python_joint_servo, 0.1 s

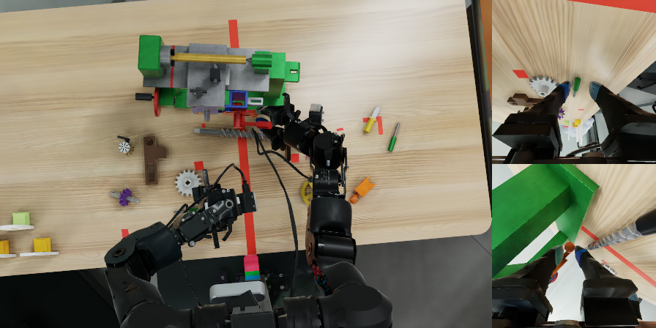R joints 29 -2 14 36 76 -20 -47, 396 -48 66, 52 64 -56, -74 2 -67, 18. L joints -30 -18 76 76 -26 -24 83, 199 95 21, -2 25 -97, -100 -8 0, 33. Camera 175 0 1470, 8 -1 -100, -9 -100 0
right.servo_j([0.499, -0.033, 0.246, 0.627, 1.319, -0.344, -0.825])
right.gripper.move(0.018)
left.servo_j([-0.529, -0.314, 1.329, 1.319, -0.459, -0.412, 1.443])
left.gripper.move(0.033)

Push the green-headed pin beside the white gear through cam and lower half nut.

right.gripper.move(0.000)
left.servo_j([-0.523, -0.309, 1.332, 1.282, -0.442, -0.423, 1.401])
left.gripper.move(0.028)
